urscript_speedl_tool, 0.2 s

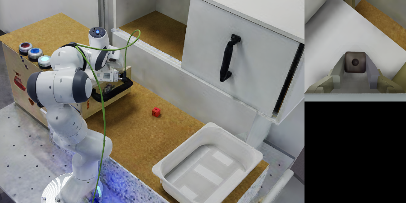R -187 1129 1540, 2 92 40, 100 0 -4, 35. Camera 1279, 3 65 76, 100 -5 0

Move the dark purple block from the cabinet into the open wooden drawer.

speedl(in_tool([0.001, 0.001, 0.006, 0.00, 0.00, 0.00]), a=5)
rq_move(255)
